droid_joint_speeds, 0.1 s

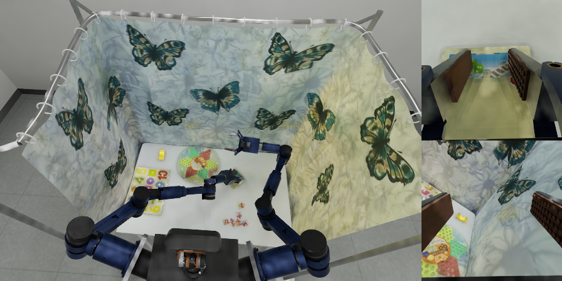R joints 159 -114 -57 24 108 -143, 586 -105 325, 11 99 -1, 75 -7 66, 75. L joints 15 114 -32 -46 25 -49, 535 -206 25, 48 -54 -69, -75 -66 0, 38. Camera -146 -44 1390, 57 2 -82, 6 -100 2

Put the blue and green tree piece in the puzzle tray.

[0.00, 0.00, 0.00, 0.00, 0.00, 0.00, 0.00, 0.04, -0.03, 0.01, 0.28, 0.03, -0.18, 0.49]
